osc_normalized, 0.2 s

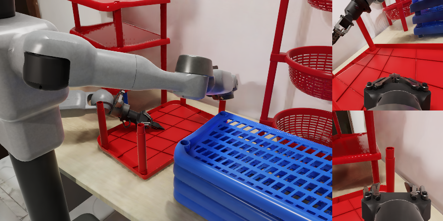R 728 -66 139, 38 82 -44, 91 -42 0, 67. L 509 -89 29, 60 -67 -43, -80 -51 -32, 0. Camera -289 -820 713, 65 58 -48, 67 -75 0

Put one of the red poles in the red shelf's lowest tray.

[0.018, 0.038, -0.004, 0.000, 0.000, 0.000, -0.49, 0.002, 0.002, -0.011, 0.000, 0.000, 0.000, 1.00]
